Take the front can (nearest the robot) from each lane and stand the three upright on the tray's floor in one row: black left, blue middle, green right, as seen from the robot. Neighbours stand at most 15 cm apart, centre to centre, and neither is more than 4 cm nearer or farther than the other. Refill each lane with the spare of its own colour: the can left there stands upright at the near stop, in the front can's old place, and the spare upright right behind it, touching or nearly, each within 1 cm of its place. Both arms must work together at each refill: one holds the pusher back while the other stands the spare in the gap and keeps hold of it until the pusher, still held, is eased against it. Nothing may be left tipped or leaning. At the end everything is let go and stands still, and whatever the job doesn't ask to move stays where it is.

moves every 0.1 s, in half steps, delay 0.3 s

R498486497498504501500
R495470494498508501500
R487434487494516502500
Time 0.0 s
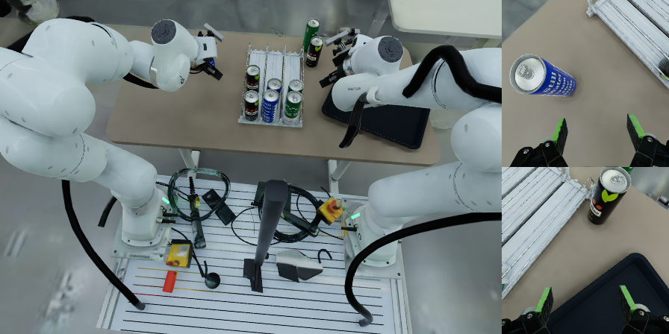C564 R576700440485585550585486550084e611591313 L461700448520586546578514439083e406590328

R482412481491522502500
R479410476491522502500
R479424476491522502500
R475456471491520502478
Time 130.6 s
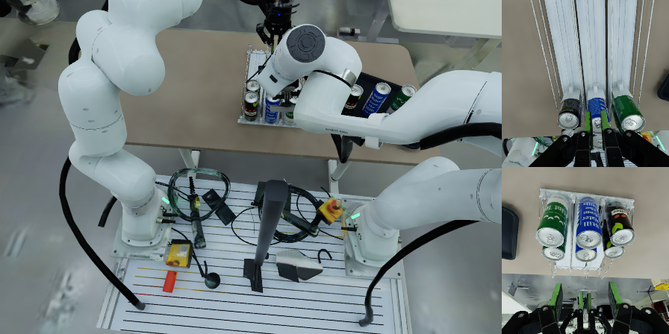C564 R522662406498583555400500496062e618593297 L520671441500600493600500492015e433602364

hold
hold
hold
hold
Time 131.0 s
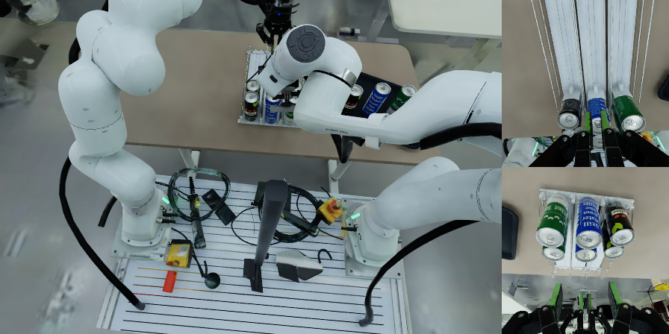C564 R522662406498583555400500496062e618593297 L520671441499600493600500491015e433602364

hold
hold
hold
hold
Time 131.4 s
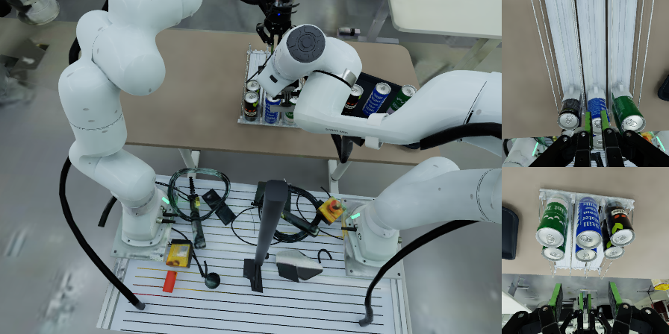C564 R522662406498583555400500496062e618593297 L520671441499600493600500491015e433602364

hold
hold
hold
hold
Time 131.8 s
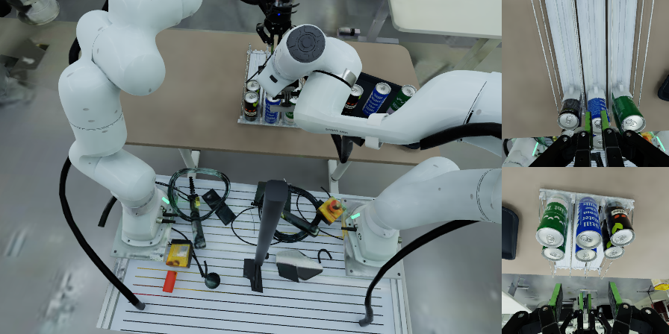C564 R522662406498583555400500496062e618593297 L520671441499600493600500491015e433602364

done
